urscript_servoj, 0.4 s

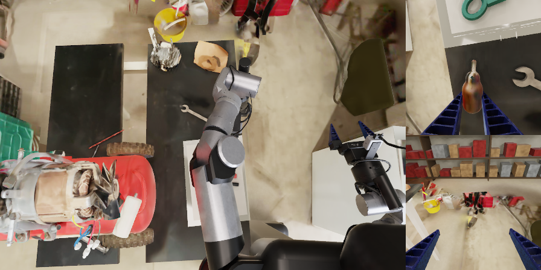R joints 10 -19 5 -135 -11 40 -81, 442 -217 139, 96 15 -25, 15 -99 -2, 103. L joints -92 35 -100 -37 120 75 -109, 483 182 31, -16 -5 -99, -1 100 -5, 29. Camera 195 291 1008, 21 1 -98, 4 -100 0
servoj([0.1717, -0.3285, 0.0830, -2.3619, -0.1894, 0.6963, -1.4208]) # right
rq_move(0) # right
servoj([-1.6102, 0.6162, -1.7420, -0.6479, 2.1001, 1.3115, -1.9005]) # left
rq_move(183) # left

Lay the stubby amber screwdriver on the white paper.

servoj([-1.6991, 0.7825, -1.7566, -0.9675, 2.0727, 1.2605, -2.0540]) # left
rq_move(255) # left
